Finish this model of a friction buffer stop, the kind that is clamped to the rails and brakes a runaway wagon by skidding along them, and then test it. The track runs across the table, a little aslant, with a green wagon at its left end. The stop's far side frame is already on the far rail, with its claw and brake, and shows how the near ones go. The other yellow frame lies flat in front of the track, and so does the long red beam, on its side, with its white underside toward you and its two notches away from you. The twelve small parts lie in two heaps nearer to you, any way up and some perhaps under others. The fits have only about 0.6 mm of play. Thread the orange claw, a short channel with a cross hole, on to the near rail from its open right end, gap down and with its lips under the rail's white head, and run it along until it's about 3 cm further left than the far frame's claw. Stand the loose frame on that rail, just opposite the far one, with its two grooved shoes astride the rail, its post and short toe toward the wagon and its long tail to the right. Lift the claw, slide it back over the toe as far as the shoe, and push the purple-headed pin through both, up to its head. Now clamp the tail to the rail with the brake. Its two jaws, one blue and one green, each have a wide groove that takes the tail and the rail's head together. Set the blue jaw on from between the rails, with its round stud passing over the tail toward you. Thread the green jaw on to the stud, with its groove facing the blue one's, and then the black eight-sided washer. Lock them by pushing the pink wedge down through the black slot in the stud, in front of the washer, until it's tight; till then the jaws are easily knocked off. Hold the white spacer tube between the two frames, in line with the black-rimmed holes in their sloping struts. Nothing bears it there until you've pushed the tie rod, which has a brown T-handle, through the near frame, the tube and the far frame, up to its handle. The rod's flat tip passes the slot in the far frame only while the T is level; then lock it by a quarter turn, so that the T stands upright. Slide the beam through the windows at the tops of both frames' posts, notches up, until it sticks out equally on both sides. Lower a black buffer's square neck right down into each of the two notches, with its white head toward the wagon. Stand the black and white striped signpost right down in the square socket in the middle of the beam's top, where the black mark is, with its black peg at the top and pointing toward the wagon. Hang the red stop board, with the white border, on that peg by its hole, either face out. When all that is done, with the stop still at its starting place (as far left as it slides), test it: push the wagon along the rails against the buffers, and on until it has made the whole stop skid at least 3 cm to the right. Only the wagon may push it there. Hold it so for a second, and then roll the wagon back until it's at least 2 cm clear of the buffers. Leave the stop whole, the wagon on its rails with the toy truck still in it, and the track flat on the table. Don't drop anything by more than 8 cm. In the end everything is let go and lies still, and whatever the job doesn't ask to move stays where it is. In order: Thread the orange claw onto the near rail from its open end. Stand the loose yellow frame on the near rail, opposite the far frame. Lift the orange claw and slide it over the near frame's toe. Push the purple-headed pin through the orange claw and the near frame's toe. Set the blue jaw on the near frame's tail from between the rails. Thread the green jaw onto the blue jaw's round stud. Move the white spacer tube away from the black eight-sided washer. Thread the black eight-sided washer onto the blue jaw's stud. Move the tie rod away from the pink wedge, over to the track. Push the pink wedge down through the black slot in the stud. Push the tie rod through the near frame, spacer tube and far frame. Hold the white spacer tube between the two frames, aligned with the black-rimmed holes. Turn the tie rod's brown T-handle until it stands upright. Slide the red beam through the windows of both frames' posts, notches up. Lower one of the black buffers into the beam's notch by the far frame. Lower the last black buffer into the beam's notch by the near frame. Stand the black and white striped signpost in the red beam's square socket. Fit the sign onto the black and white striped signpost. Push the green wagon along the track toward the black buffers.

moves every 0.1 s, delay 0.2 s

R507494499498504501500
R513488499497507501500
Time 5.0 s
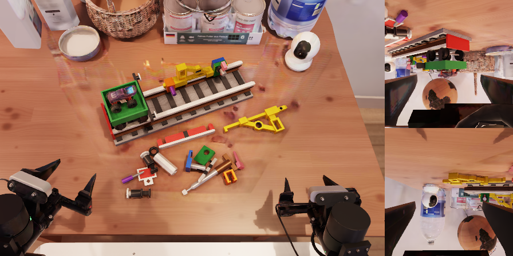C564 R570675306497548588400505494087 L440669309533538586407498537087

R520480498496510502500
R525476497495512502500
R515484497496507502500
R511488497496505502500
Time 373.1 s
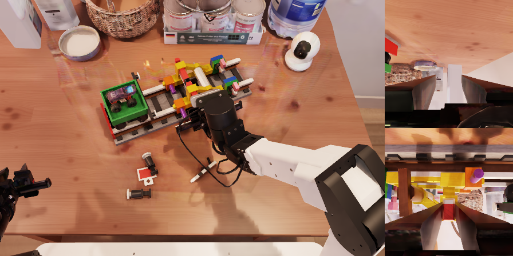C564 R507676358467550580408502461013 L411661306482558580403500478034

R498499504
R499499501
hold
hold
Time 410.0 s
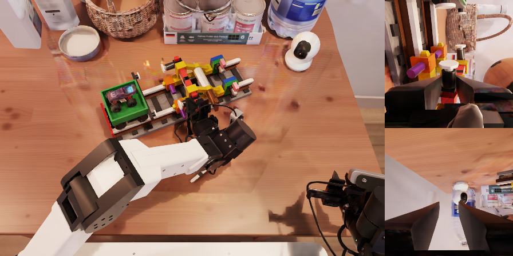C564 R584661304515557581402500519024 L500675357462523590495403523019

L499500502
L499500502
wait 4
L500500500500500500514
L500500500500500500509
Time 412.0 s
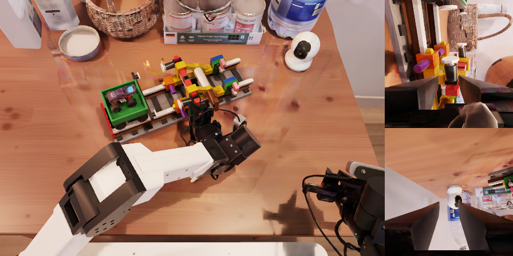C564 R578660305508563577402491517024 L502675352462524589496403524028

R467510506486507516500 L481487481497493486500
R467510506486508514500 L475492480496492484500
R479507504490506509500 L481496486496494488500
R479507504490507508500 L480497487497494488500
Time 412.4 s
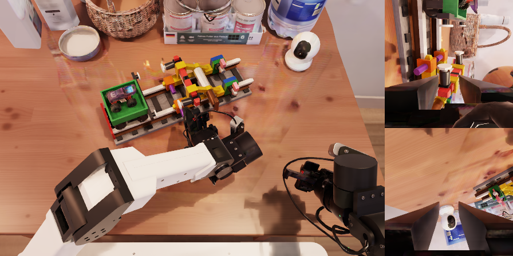C564 R565664308496576564407474525024 L498670346461531587483405526028

R472509505488507508500 L474498484497493486500
R476509504489506507500 L477497487498494488500
R476509504489507505500 L477497487498494488500
R470510505487507506500 L473498485498493486500
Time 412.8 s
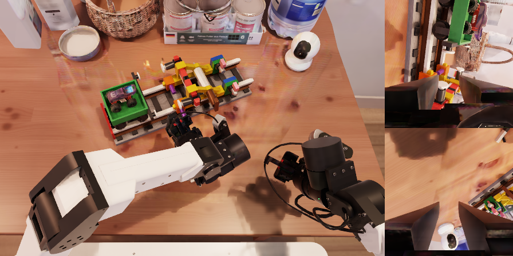C564 R555667310491584553412468535024 L489669340459540582466410527028

R473510504488507505500 L475497487499494487500
R473511503487508504500 L474497487500494487500
R470512504486508503500 L471498485499494486500
R473512504487507502500 L475497487500494487500
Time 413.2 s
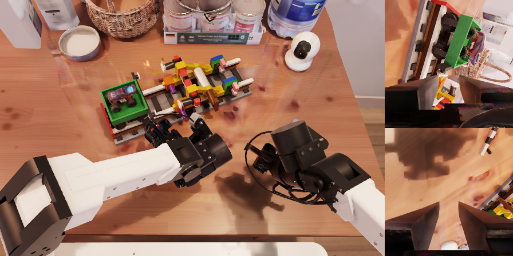C564 R544670312488590541417468546024 L480668335460548578451417526028

R474513503487508500500 L474497487501494487500
R471514503486509499500 L470498485501493486500
R475514502487509499500 L474496487501494487500
R477515501487509497500 L474497487501494487500
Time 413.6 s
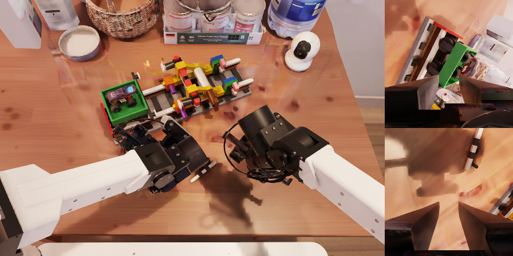C564 R533674315488596527422474558024 L468667330462554575437425521028

R475517501486510495500 L470498485502494486500
R478517500488509495500 L472497487502494487500
R485517499489509494500 L473497487502495487500
R488518499490508493500 L470497486503494486500
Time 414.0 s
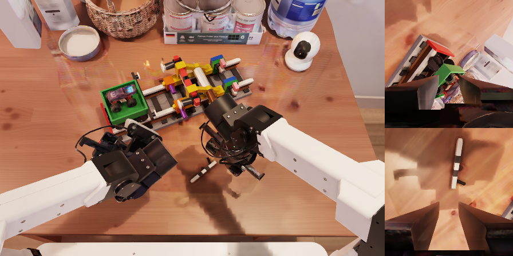C564 R521680318492599514429485568024 L457666325464558573424437514028

R491518497491507494500 L473497487503495487500
R496516496494504495500 L474497487503495487500
R500514497496502497500 L471497486503495487500
R501512497497501497500 L473497488503495488500
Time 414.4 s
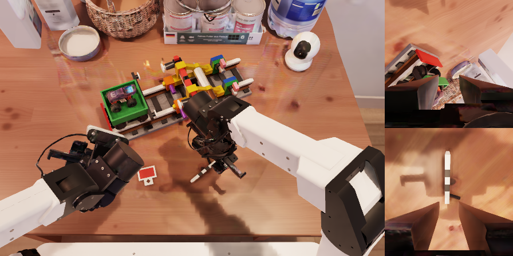C564 R516685319498600504434495575024 L445664320469561572414450505028

R502508498 L473498487504495488500
R503506497 L470498486505496487500
R503504497 L474497488504497489500
R503504497 L476496489505497489500
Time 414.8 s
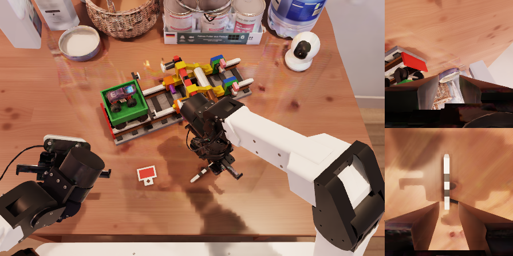C564 R515688319499600502435497576024 L433663315472563573406465494028

R503504497 L475497488505497489500
R503504497 L477497489505498490500
R503503497 L483498491505499492500
R502501498 L487498493504500493500
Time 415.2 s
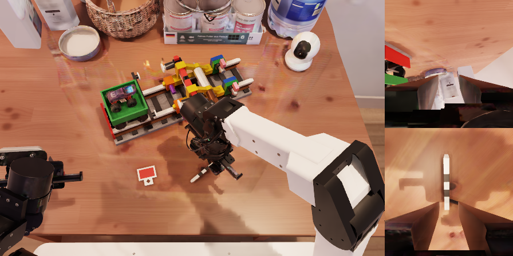C564 R515688319499600502435498576024 L421662311476561575403481484028

R502501499 L490498494504500494500
L493498495504501495500
L495498496503501496500
L497498498502502497500
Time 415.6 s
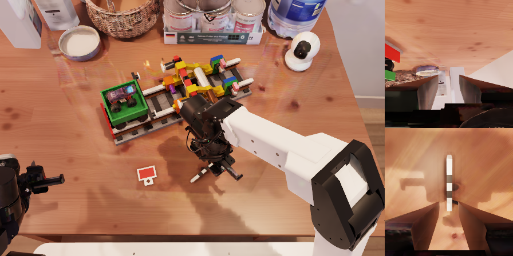C564 R515689318500600501435499576024 L415662308478560577403492479028

L498498498502502498500
L497498498503502498500
L496498498503501498500
L496498498503501498500
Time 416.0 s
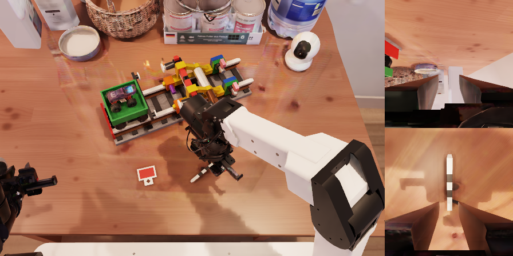C564 R516689318500600501435500576024 L412662307480559578403497477028

L499497499503502499500
L502497500502503500500
L503497501501503501500
L502498500
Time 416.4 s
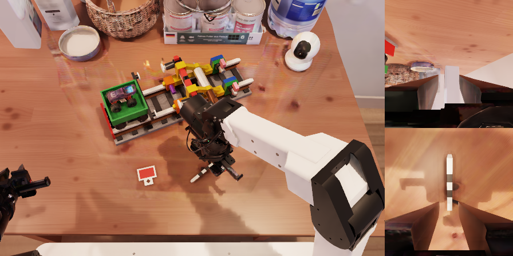C564 R516689318500600501435500576024 L410662306480558579403500475028

L501497500
L502497500
L501498500
hold
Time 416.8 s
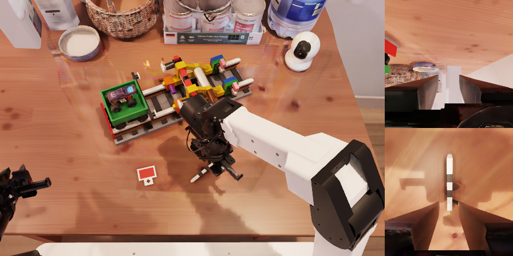C564 R516689318500600501435500576024 L411662306481558579403500477028

hold
hold
hold
R499506501
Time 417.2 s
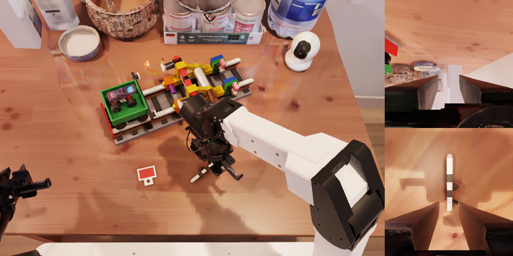C564 R516689318500600501435500576024 L411661306482558580402500478028

R499511501500500501500
R499513501
R498510502
R497509503
R497509502
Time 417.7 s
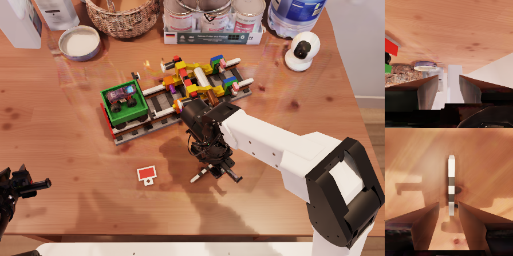C564 R516693318501600501436500576024 L411661306482558580402500478028

R498505501501500501476
R498502501501500501476
R498499502501500501490
R498499502501500501494
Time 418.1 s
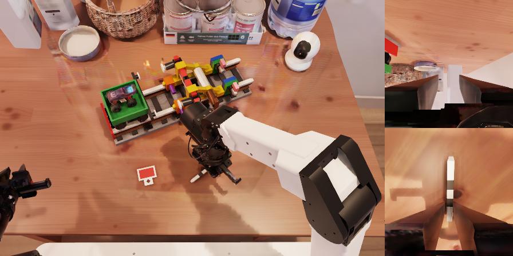C564 R516695318501600501436500577009 L411661306482558580402500478028

R498499501501500501494
R498499501501500501494
R498492501
R499485501
R499478500
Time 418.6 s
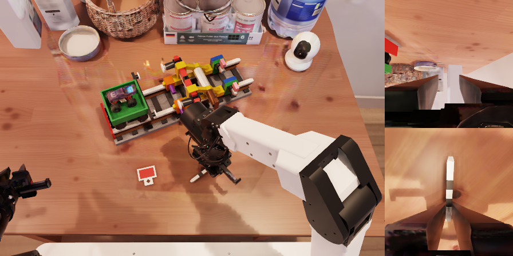C564 R516695318500600501436499577007 L411661306482558580402500478028

R500477499
R501481498
R502485498
R501492498
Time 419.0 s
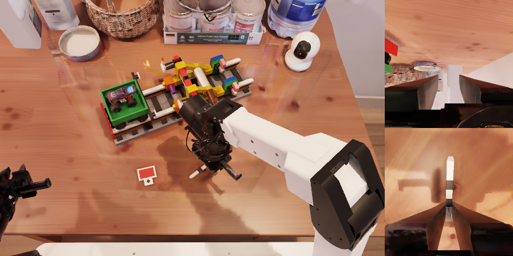C564 R515688319500600502436498577007 L411661306482558580402500478028

R501496499
R500498499
R500498499
R500498500
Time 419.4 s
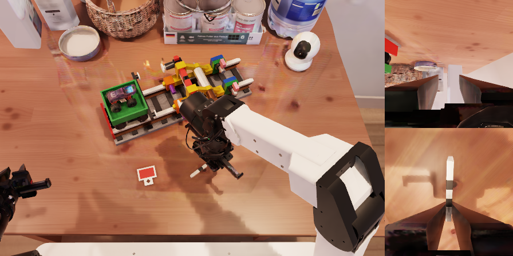C564 R515686319500600502436499577007 L411661306482558580402500478028

R500498500
R500498500
hold
hold
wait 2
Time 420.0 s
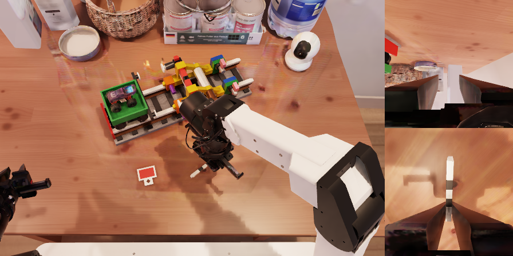C564 R515686318500600502436499577007 L411661306482558580402500478028

hold
R499493503501499501494
R498486507
R497482511506493503494
R497483512511488505494
R496484515514485506494
R495485518515485507494
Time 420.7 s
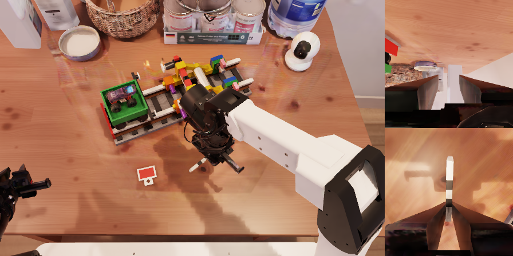C564 R514680321497600507432493573007 L411661306482558580402500478028

R495485520516485506494
R494485520517485505494
R493484521517485504494
R493484522518486503494
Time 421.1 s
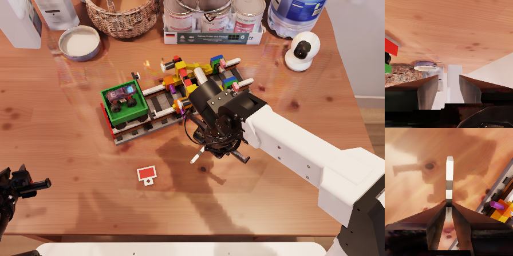C564 R513674327486596523422475557007 L411661306482558580402500478028

R493485522519486503494
R493485522519487503494
R492484523519487502494
R492483524520488501494
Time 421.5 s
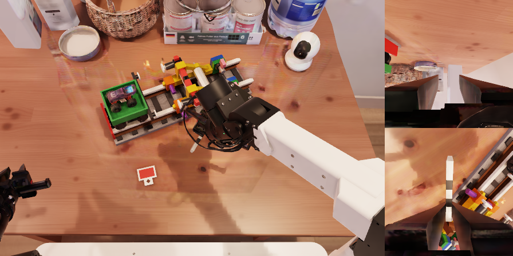C564 R511669334477589540415462537007 L411661306482558580402500478028

R492483524521488501494
R492483524521489500494
R492483523522489500494
R492483523522490499494
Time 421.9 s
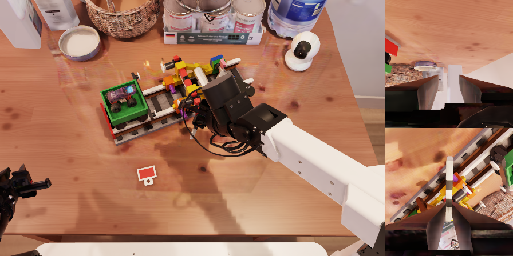C564 R509664341470578555412455514007 L411661306482558580402500478028

R492483524523491499494
R492482524523491499494
R493483523523492498494
R492484523524493497494
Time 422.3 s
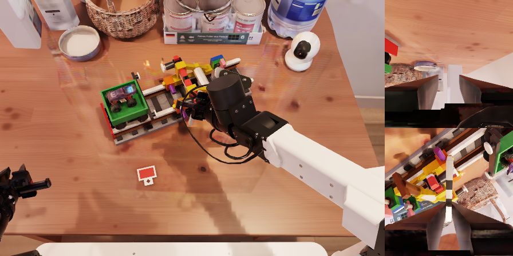C564 R507659349464563568410456493007 L411661306482558580402500478028

R492486522524494496494
R493485522524495497494
R494485521524496497494
R494485521524496496494
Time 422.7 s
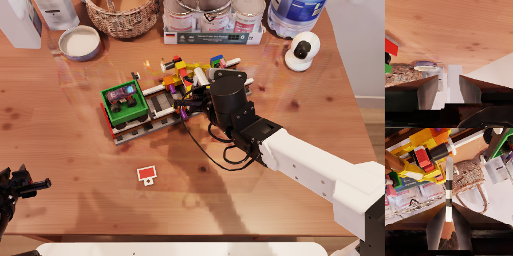C564 R505656356460545580410465475007 L411661306482558580402500478028

R494487520524497495494
R494488519524498495494
R494490517524499495494
R495491516523500495494
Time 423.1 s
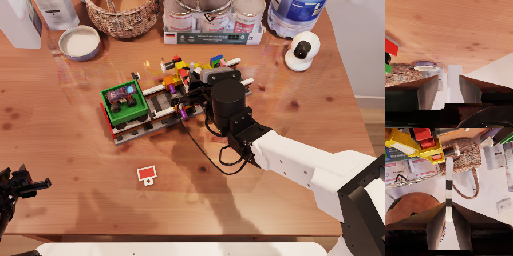C564 R503653364459526588409480464007 L411661306482558580402500478028

R498492510516500497494
R499494508514501498494
R498496508514501498494
R497499508513501497494
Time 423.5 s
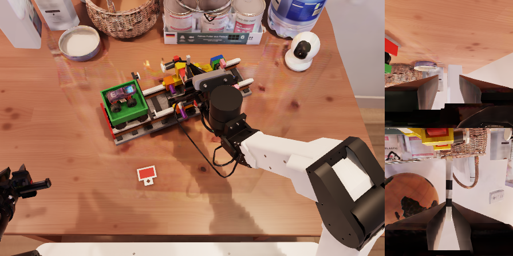C564 R502652369460508591408494461007 L411661306482558580402500478028

R498498505509500499494
R499499503505500500494
R499502503503499501494
R499503503
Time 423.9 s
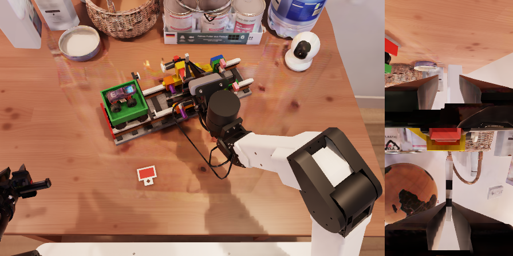C564 R501653371462500592408501462007 L411661306482558580402500478028

R499501502
R498498500
R498497500
R498497500
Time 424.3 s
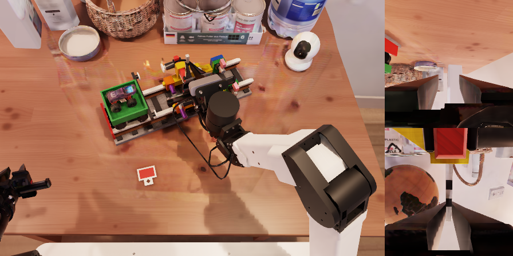C564 R501655372462500593407501462007 L411661306482558580402500478028

R498497499
R498498499
hold
hold
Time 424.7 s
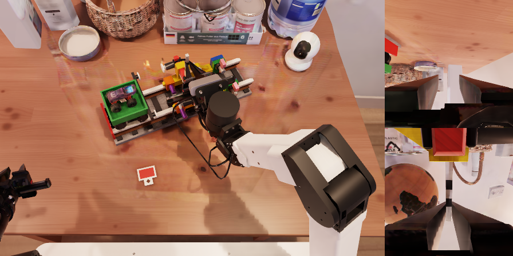C564 R501654372462499592408501462007 L411661306482558580402500478028

hold
hold
hold
hold
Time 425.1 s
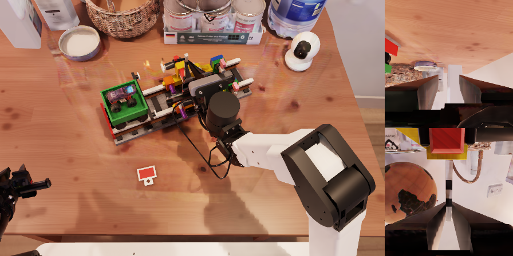C564 R501654372461498592408501461007 L411661306482558580402500478028

R500504500500501499494
R500507500499502499494
R500506500
R500506500
R501507500
R501505500
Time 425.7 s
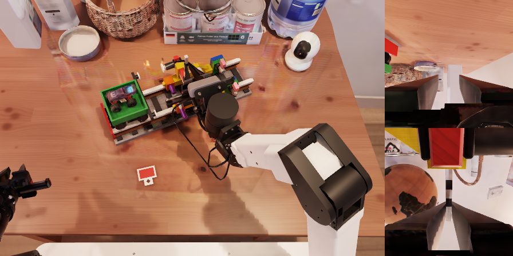C564 R501656372462498592408502462007 L411661306482558580402500478028

R500505500
R501506500
R501505500
R500503500
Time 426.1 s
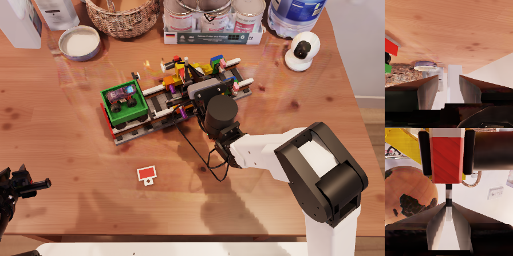C564 R501658373462498593407502462007 L411661306482558580402500478028

hold
hold
hold
hold
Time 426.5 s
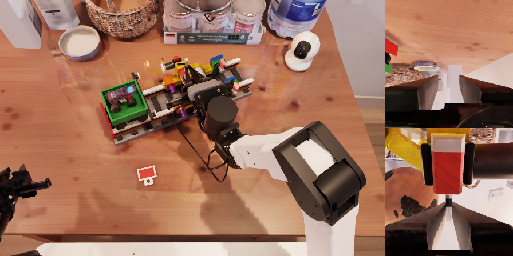C564 R501659373462499593407502462007 L411661306482558580402500478028

R500502500
R500504500
R500505500
R500506499
R500506499
R500505499
R500503500
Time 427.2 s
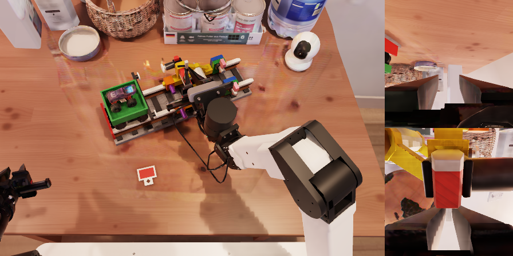C564 R501661373463499593407502463007 L411661306482558580402500478028

R500502500
R500502500
R500502500
R500502500
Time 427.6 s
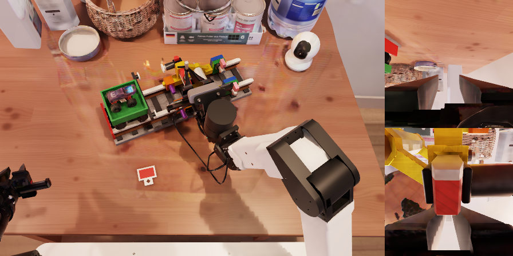C564 R501661373463498593407502463007 L411661306482558580402500478028

R500502500
R500502500
R500502500
R500502500
R500502499
R500502499
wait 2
R500502500500500499514 L503498500499503502500
R500502500500500499509 L506496500497506504500
R500501500500500500505 L509498500493511507500
R499495500 L511501500491514509500
R502494493 L513504500490516511500
R505493487 L514504500491517511500
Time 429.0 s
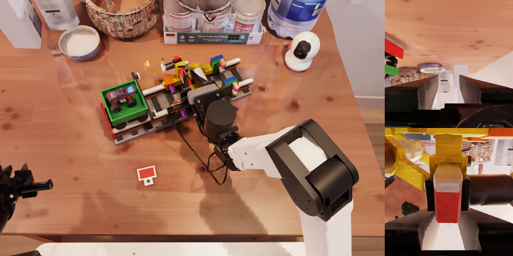C564 R501663372463500593407502463016 L413660306486560578401493487028

R508492483 L513505500491517511500
R509491482 L513505500491517511500
R516491478499503500500 L513505500492517510500
R523491475497505499500 L513505499493515510500
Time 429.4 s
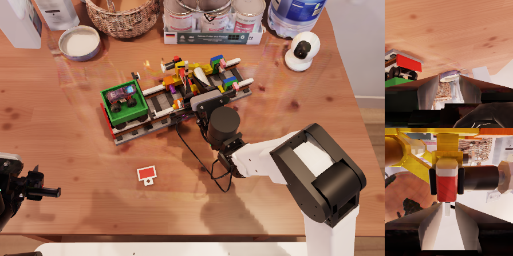C564 R503662367462500593407502462016 L419661306494568573403480511028

R521492480497505499500 L510504499495512508500
R523496482495506498500 L508503500495510507500
R527499479494506498500 L509504500495511507500
R531499478494507498500 L511504500495512507500
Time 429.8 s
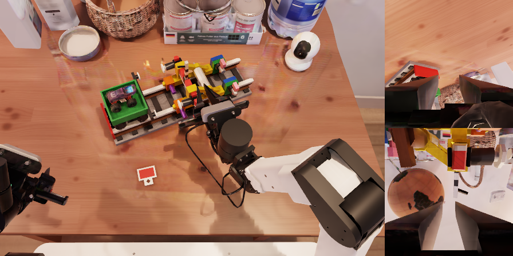C564 R510660358467504594406503467016 L423662306499573569409471530028

R520500487496505499500 L506503499497507504500
R521499487496505499500 L506503499497507504508
R527500482494505498500 L509504500496510505508
R533499480494507498500 L511505500495512507505
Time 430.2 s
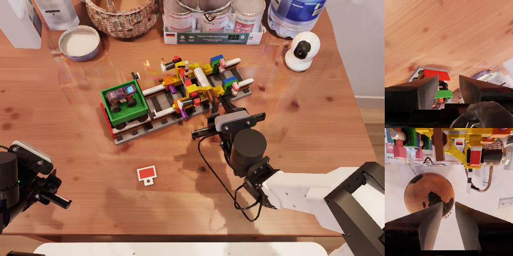C564 R519659350474511596404503473016 L426663307502576565416466542029

R521501488495505499500 L507503499497508505500
R521502487495505500500 L506503499497508504500
R527501482494505500500 L509504500496510505500
R533500479494507499500 L512505500495512506500
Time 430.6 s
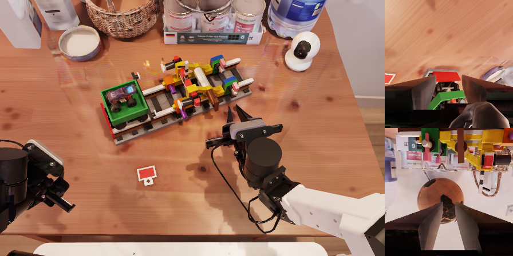C564 R529659344480518596402504479016 L429664307505579562424463553035

R522501487496505499500 L507504499497508504500
R522502487495505499500 L506503499497508504500
R527501483494505500500 L509504499497510505500
R533501479494507500500 L512505499496512506500
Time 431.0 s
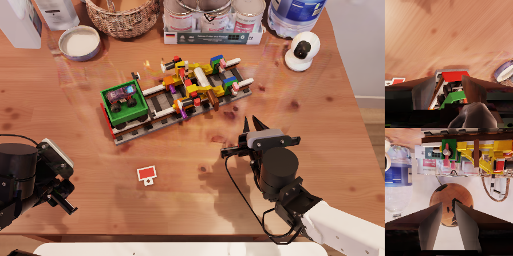C564 R538659337486524596401504485016 L433665307507581558433461563035

R522503486495505499500 L507503499497508504500
R522503486495505499500 L507503500497508504500
R527501482494505500500 L509505499496510505500
R533501479493506500500 L511506499496512506500
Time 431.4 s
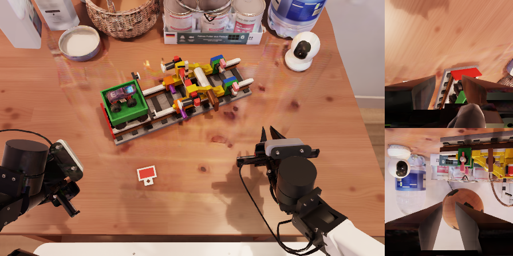C564 R547660330493530595400504491016 L436666307509584554444460572035

R521503485495504500500 L507503499497508504500
R520505484494504500500 L507503499498508504500
R526502481494505501500 L509504499497511505500
R531501478493506501500 L511505500496513506500
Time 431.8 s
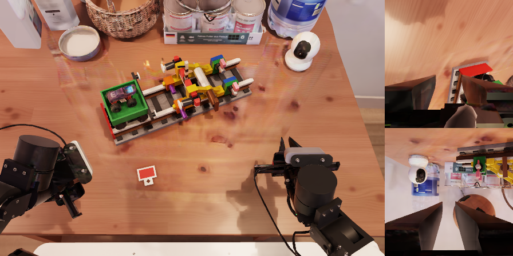C564 R557660323499537593400504498016 L439667307511586550455459580035

R519501485495504501500 L507504499497509504500
R519500485495504501500 L508504498497509504500
R526498482495505502500 L510505498497511504500
R531498479494507502500 L511506499496513505500
